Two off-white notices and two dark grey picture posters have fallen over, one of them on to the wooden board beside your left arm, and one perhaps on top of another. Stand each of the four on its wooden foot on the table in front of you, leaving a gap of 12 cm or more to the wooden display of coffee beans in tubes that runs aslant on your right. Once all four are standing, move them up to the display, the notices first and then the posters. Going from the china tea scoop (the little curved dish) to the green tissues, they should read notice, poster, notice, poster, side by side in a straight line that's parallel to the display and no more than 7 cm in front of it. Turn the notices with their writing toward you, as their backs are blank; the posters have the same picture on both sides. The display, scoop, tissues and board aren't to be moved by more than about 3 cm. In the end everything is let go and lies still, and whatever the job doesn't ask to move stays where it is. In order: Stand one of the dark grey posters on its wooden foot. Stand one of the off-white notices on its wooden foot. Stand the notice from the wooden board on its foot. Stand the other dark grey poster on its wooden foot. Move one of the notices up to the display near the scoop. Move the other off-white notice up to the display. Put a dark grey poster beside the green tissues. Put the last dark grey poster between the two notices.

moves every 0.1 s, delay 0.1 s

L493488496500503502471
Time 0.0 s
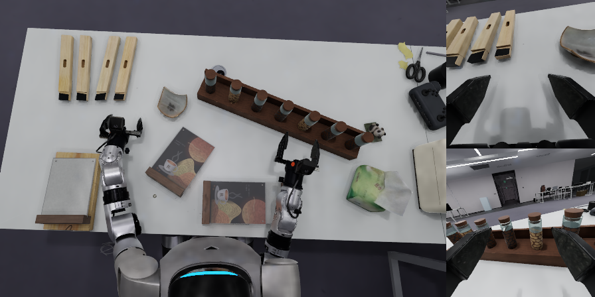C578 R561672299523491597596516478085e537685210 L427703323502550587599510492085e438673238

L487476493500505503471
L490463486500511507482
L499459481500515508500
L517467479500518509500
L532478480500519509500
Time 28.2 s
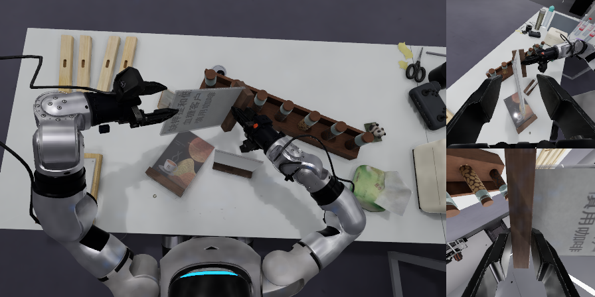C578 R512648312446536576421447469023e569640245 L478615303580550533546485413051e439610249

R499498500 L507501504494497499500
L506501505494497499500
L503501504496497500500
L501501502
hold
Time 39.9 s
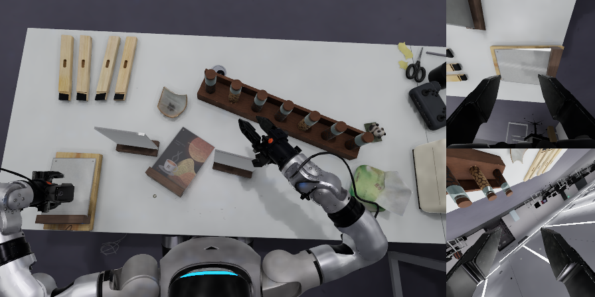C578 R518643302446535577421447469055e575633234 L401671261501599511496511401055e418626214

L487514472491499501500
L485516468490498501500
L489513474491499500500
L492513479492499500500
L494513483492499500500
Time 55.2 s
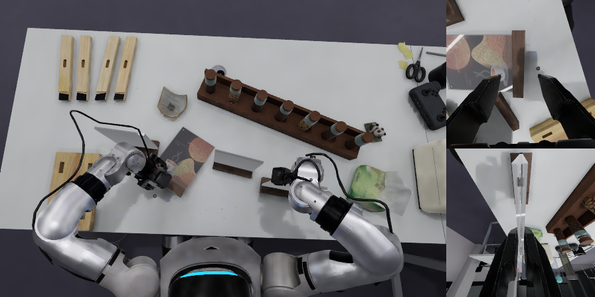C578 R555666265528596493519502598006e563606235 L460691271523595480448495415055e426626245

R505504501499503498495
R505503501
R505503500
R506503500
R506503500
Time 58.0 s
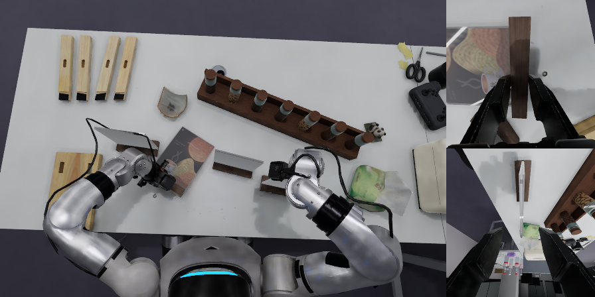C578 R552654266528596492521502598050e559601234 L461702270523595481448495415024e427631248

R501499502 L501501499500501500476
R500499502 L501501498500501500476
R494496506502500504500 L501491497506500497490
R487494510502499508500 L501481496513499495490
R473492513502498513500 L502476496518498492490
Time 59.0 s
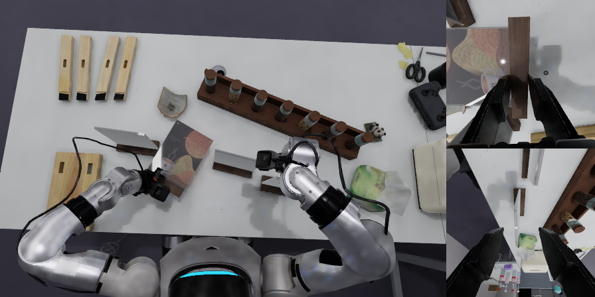C578 R538650272510599496518503598050e553598237 L461694269534593511453527416024e420626233

R468492507502500511500 L505497501514500493490
R464492508502499512500 L506498502516500492490
R470493506501499510500 L503498502514500494490
R468492507501499511500 L505498501515500494490
R465491508501500512500e485496506 L506499502517500492490
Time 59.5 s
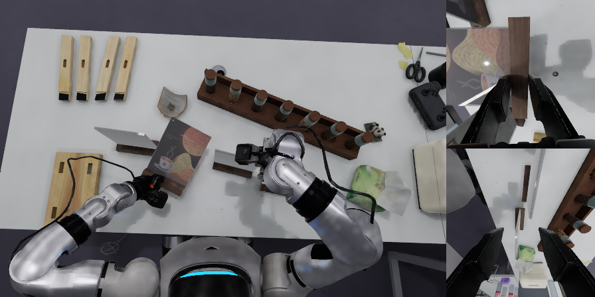C578 R525647275497600498516503599050e548598241 L462693270541586529457547423024e418627226

R470493506501500510500e486496504 L503500501514499494490
R469492507501500511500 L504499502514500493490
R466492508501500512500 L505498502516499492490
R470493507500499510500 L504499501514499494490
R468492507500500511500 L504498502515499494490
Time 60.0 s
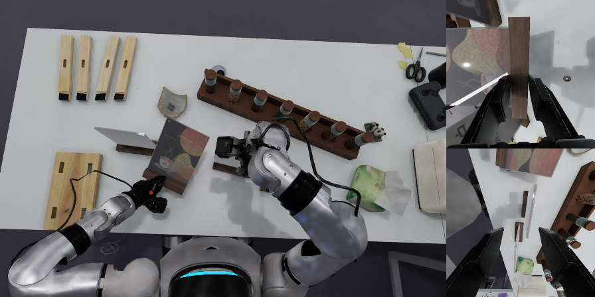C578 R511645278483599498514505599050e542597244 L462695270547574548464565434024e417628223

R465491508500500512500 L504498503517499493490
R470493506499500510500 L504499501514499494490
R469492507499500510500 L504498502515499494490
R465492509498501511500 L503496504517497493490
R470493507498500510500 L504497502514498494490
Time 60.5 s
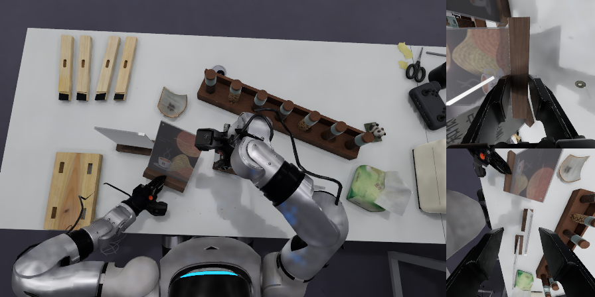C578 R497643281473596497513507599050e535599247 L463695272551559563471581448024e417631225

R469491508498501511500 L500497505515495496490
R467491508498500512500 L498496506517493496490
R472493506498500510500 L499497504514495496490
R476492506499501510500 L498494506514494497490
R478493505499501509500 L497494506514493497490e500517501
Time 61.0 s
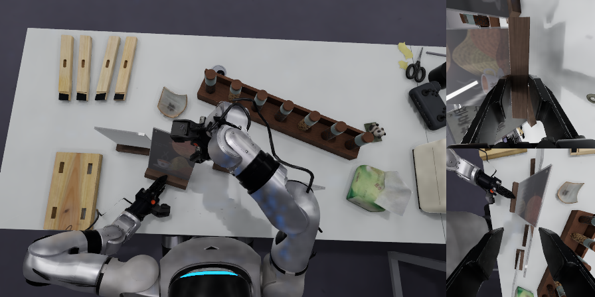C578 R485642284461592494511511599050e526602251 L463695274548542577478591464024e417638229

R476495505498500508500 L498496505513493497490e501519501
R484494505499501507500 L497493507511495498490
R488497503499501506500 L499489508511496498490
R491499502499501505500 L498494504508496498490
R490502501499501504500 L499496502507496498490
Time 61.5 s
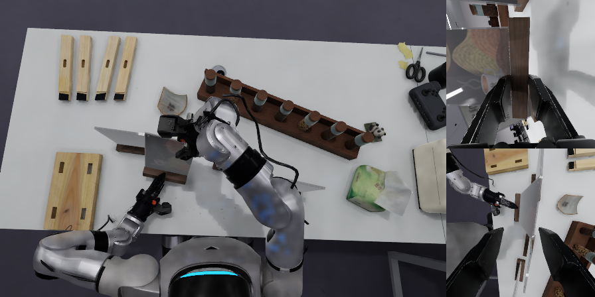C578 R478642285455589492510514598050e522605253 L462695275543531585483595474024e418644230

R491502501500501504500 L499496503506497498490
R492501501500501504500 L499496502506497498490
R492501500499500504500 L499496502506497498490
R493502500499500504500 L499496501506497498490
R494500500499501503500 L499496501505498499490
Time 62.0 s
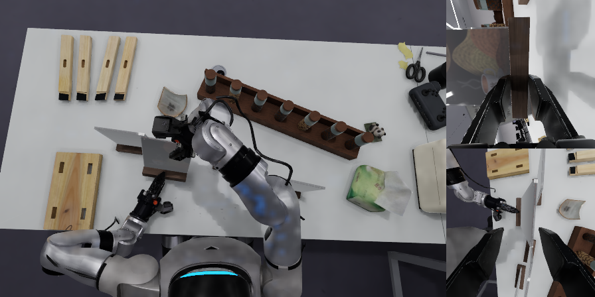C578 R474644285452587491509515598050e521606254 L462695276539523589485597481024e418648230

R497498500 L500496500503499499490
R499497500 L500496500
R500497501 L501497499
R500497501 L501497498
R500497501 L501498498
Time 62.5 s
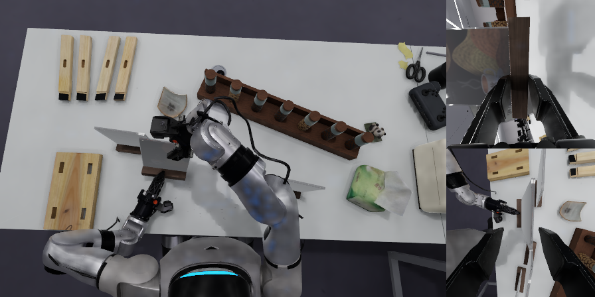C578 R473644285451587491510516598050e520607254 L461694277538521590485597483024e419649230

R500497501 L501498499
R500498501
hold
hold
hold
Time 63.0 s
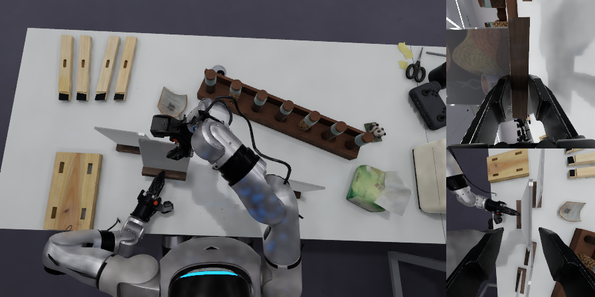C578 R473644285450586491510516598050e520608255 L461694276538521590486598483024e419649230

R498510502499499501500
R496521504497498502500
R493527504496497502487
R491526502496497502487
R491517501499498502492
R492512500
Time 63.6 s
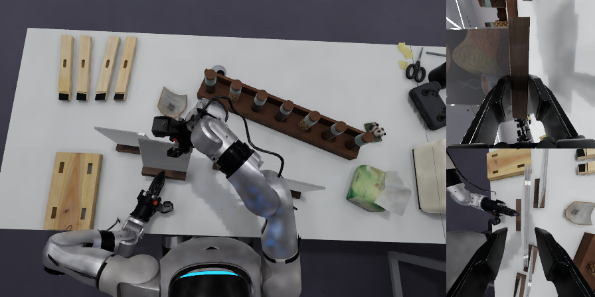C578 R471654287449585486508521597038e519612257 L461694277538521590486598484024e419649230

R494506498500499501462
R496504498499499500462
R498502498499499500476
R499501499500500500495
R500501499500500500495
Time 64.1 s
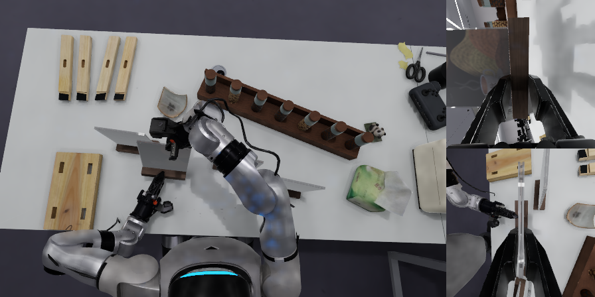C578 R470655287448584486507521598006e519613258 L461694276538521590486598483023e419649230

R500501499500500500495
L501500500500500500524
L500500500500500500524
L500500500500500500520
L499504499
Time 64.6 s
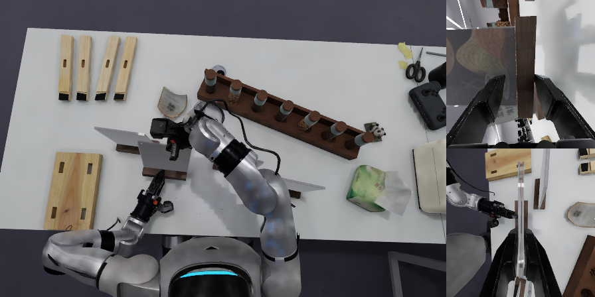C578 R470656286449585486508521597006e519613258 L462693277539519590486598485046e419649230

R499498500 L499504499
R499498500 L499504499
L499503499
L495500491499500500510
L491498482499500500510
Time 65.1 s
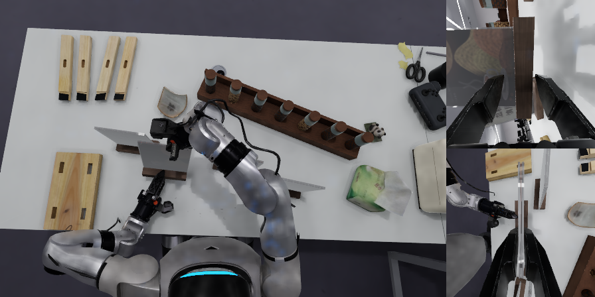C578 R470656286449585486508521597006e519613258 L461694276538521590486598484050e418648229

L487494470500500500506
L487491464
R503497497506495498495 L492493474
R506495494511491495495 L498496487
R509497490513487493495 L502499496
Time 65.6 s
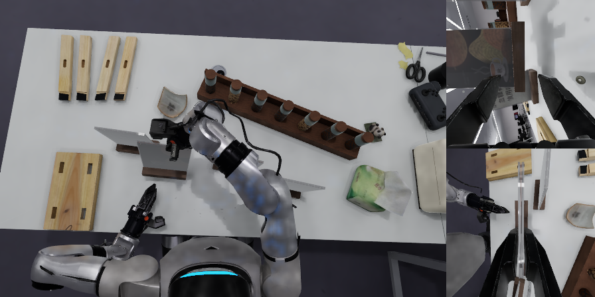C578 R471654286450586489504515599006e521612257 L456691266538520590485598484055e416645224

R510501488512485493495 L501500497
R512506490509486494495 L501500497
R513509491507486495495 L501500497
R510516491505488495495 L500500498
R509519492505490496495
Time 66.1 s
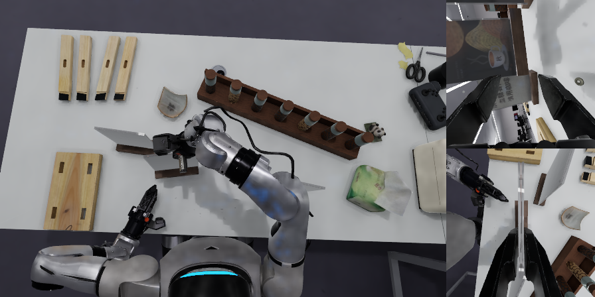C578 R475655281459591491484503599006e526608256 L457691265538520590486598484055e416645224

R506517495503494497495
R504516496501496498495
R501515497
R501516497
R501514497e506508506
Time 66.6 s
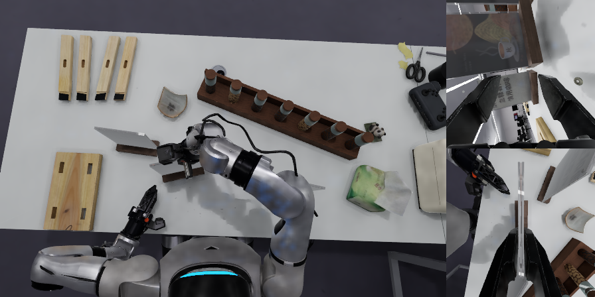C578 R477662279462592491478501598006e529609257 L457691265538520590486598484055e416645224

R501510497
R500507497501499500495
R500507498
R500509497
R500510497
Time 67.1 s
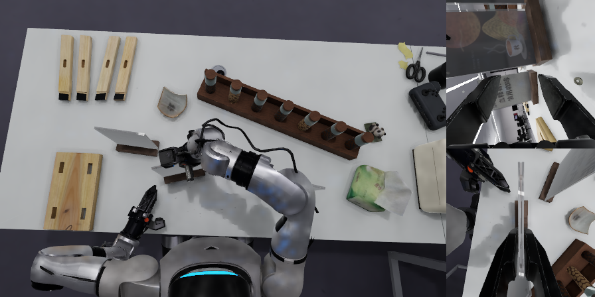C578 R477665278462592491478500597006e530610258 L457691265538520590486598484055e416645224

R500506498
R500503499
R500502499
R499502499
R499502498
R499502498
R500502498
